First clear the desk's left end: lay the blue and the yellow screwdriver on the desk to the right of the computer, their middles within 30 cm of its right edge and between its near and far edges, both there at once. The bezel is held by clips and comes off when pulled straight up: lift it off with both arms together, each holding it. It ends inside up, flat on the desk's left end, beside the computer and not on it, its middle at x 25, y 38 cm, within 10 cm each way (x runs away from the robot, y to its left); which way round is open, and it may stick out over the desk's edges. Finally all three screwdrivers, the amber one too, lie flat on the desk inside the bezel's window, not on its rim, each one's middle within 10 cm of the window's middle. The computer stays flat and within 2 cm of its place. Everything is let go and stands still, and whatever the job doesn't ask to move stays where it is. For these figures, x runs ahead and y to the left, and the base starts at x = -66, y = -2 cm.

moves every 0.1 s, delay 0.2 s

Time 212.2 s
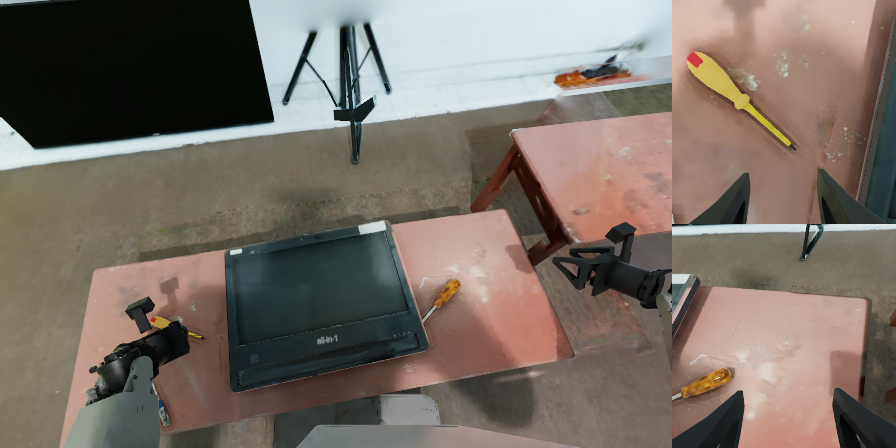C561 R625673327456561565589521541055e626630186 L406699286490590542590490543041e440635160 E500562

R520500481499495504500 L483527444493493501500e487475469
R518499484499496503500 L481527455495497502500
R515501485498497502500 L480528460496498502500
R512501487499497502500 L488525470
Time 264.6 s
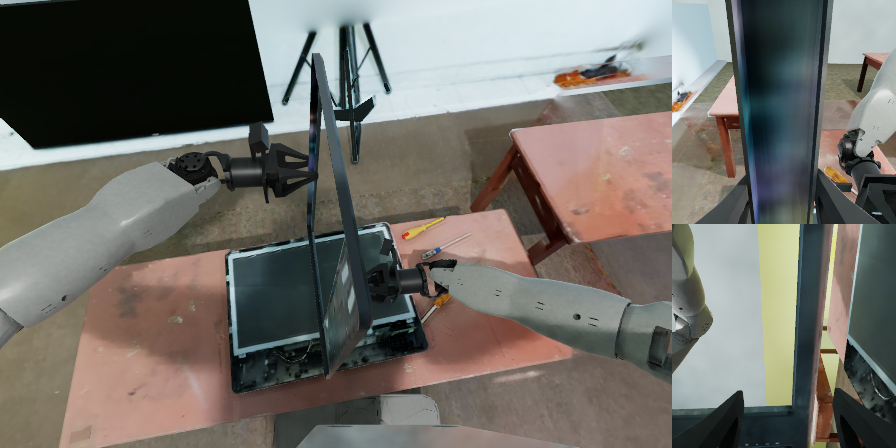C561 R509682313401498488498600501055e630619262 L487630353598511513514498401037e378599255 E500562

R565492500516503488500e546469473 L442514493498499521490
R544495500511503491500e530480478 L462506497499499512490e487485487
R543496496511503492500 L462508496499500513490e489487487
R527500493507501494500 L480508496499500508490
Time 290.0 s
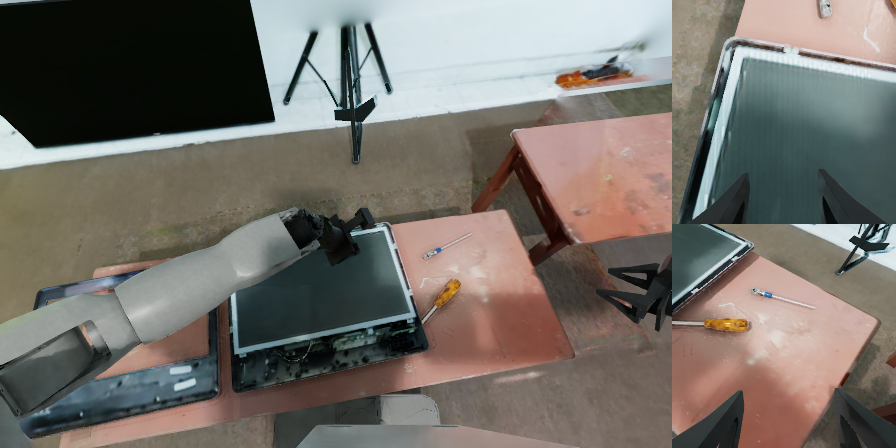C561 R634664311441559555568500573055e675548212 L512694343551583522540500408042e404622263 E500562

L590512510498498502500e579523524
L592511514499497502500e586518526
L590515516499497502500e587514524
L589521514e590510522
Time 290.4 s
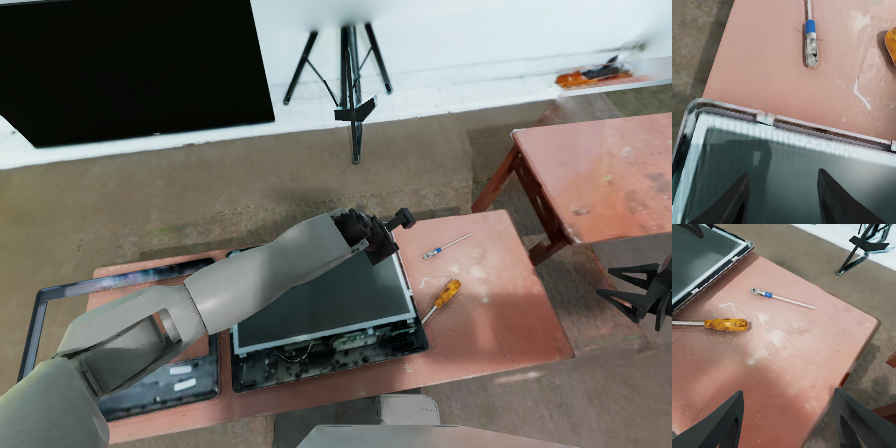C561 R634664311441559555568500573055e675548212 L535698345548585522543499410042e424629269 E500562

L580527511e584506518
L572531509e579503514
L559529508e567501511
L546525507e555499508
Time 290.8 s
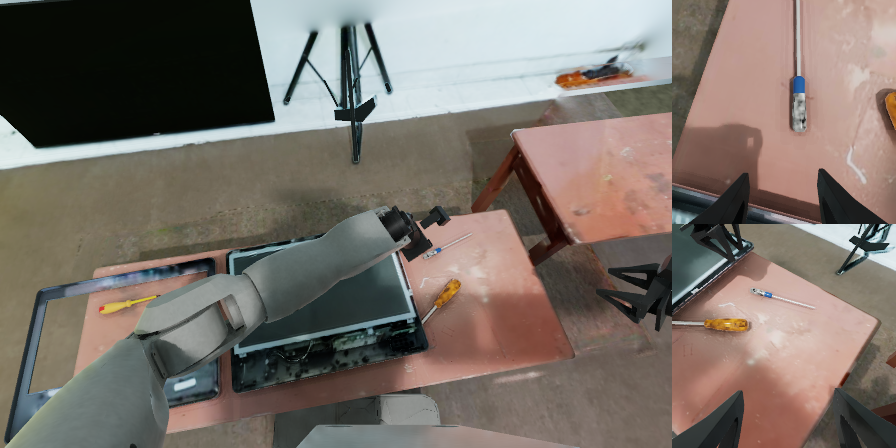C561 R634664311441559555568500573055e675548212 L558706350546586522545499411042e448632275 E500562

L527513505e533498505
L511502502
L498500504
L496501504
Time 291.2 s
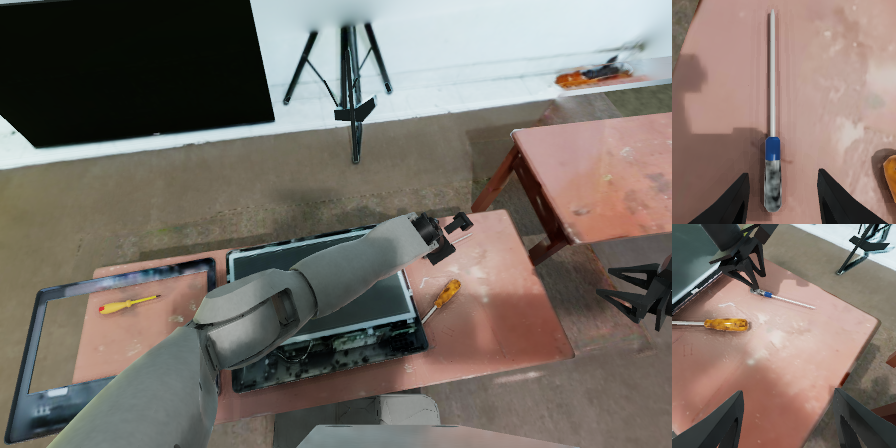C561 R634664311441559555568500573055e675548212 L571713350546586521545498411042e463632277 E500562

L497501503
L498501502
hold
hold
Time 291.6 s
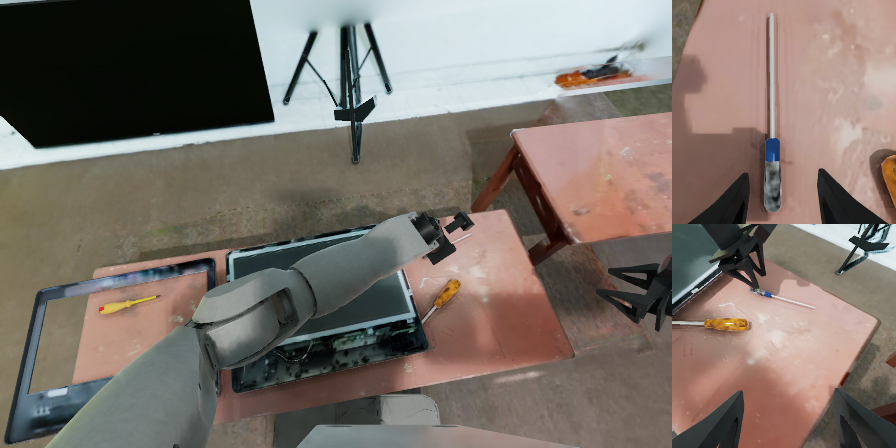C561 R634664311441559555568500573055e675548212 L570712350546586521544499410042e463632277 E500562

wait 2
L500504500500499501500
L499507501
L498509500
L500509499
L501509498
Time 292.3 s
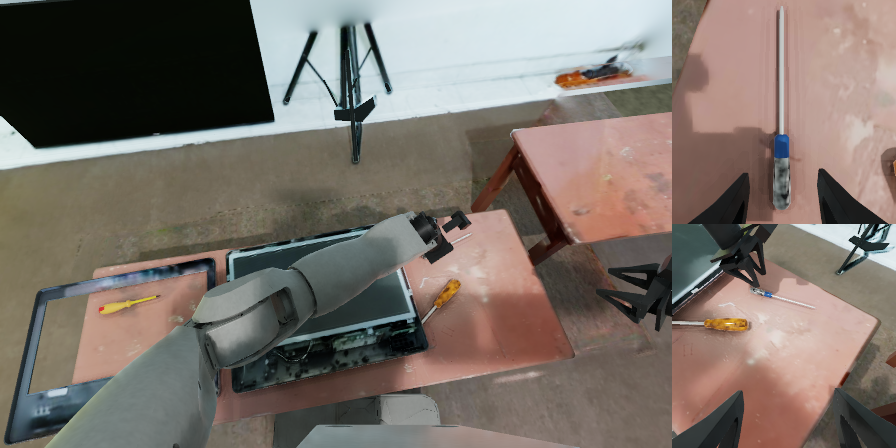C561 R634664311441559555568500573055e675548212 L568714352544587523546500411042e463632277 E500562

L501510498
L501510498
L501508497
L502507496
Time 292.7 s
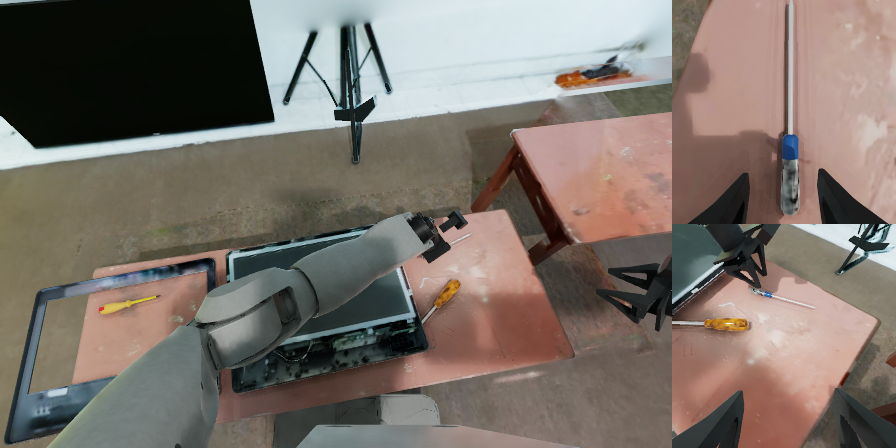C561 R634664311441559555568500573055e675548212 L568717353545586523546500411042e464632277 E500562

L503508496
L502511496e504499503
L502511495e504499503
L501509499
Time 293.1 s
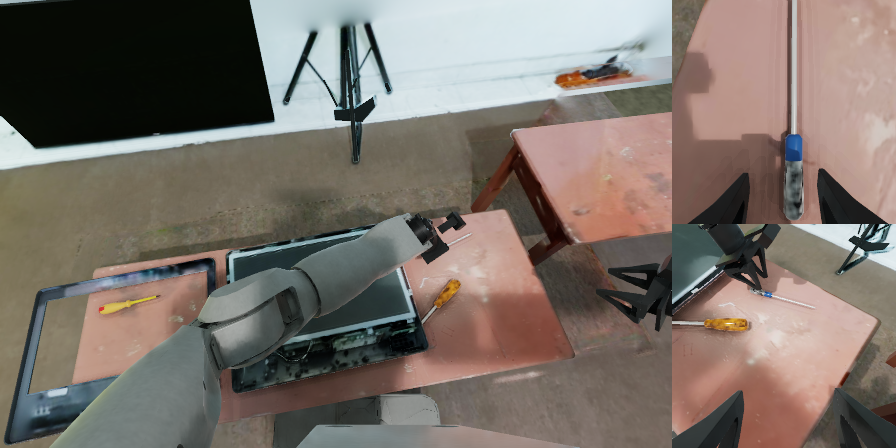C561 R634664311441559555568500573055e675548212 L568719353545586523546500411042e465632277 E500562

L502507502
L502508500
L503505498
L503504497
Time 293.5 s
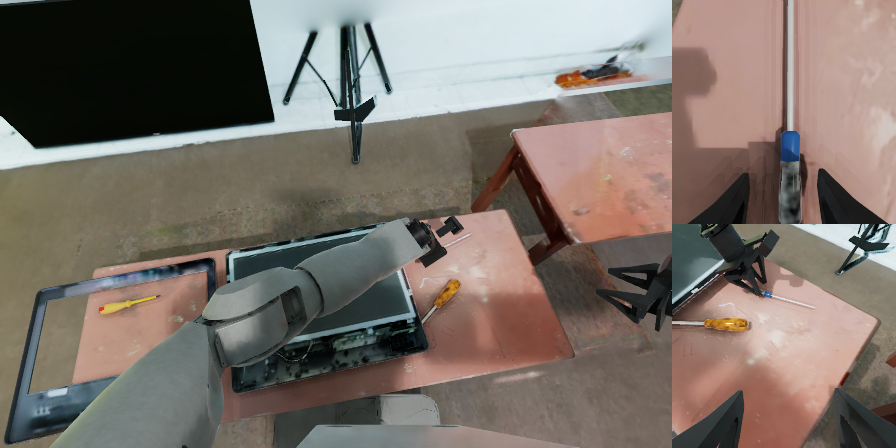C561 R634664311441559555568500573055e675548212 L567722353545587523546500411042e466631277 E500562

L502505497
L502506497
L502507497
L502507496
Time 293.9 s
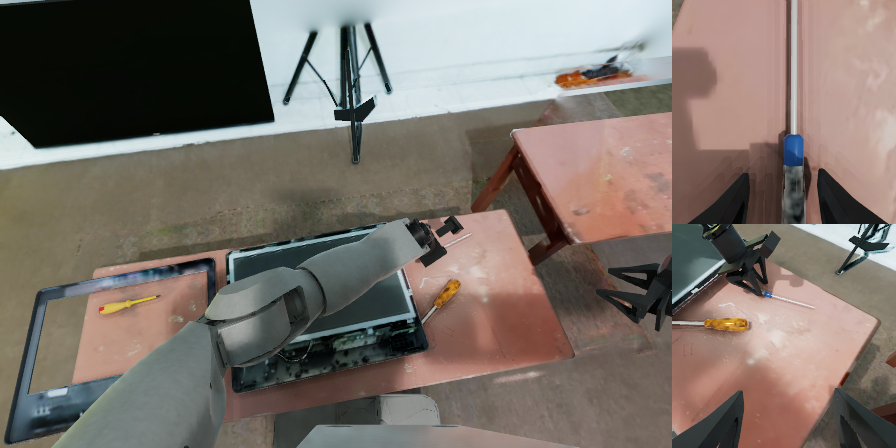C561 R634664311441559555568500573055e675548212 L568723353545586523546500411042e467631277 E500562

L503506496
L503506496
L503507495
L502506495
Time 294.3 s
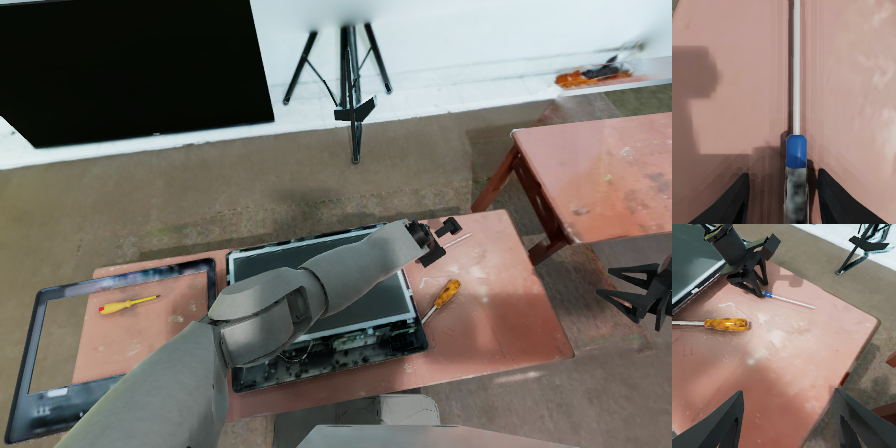C561 R634664311441559555568500573055e675548212 L568724354545586523547500411042e468631277 E500562

L502504496
L500500500
hold
hold
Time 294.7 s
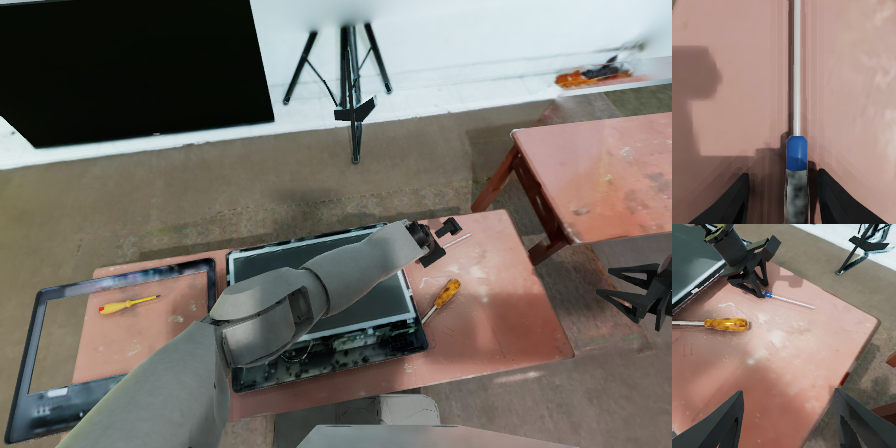C561 R634664311441559555568500573055e675548212 L568725354545586523546500411042e468631277 E500562

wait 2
L500502499
L500501499
hold
L500500500501499500460
L500501500501499500460
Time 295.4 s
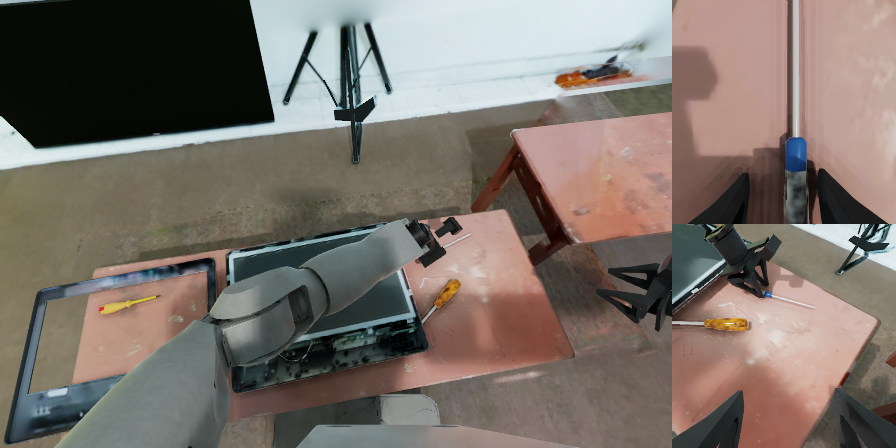C561 R634664311441559555568500573055e675548212 L568725354545586523546499411042e468631277 E500562

L500502499500500500474
L500503497499500500488
L500502498499500500488
L500502498500500500488
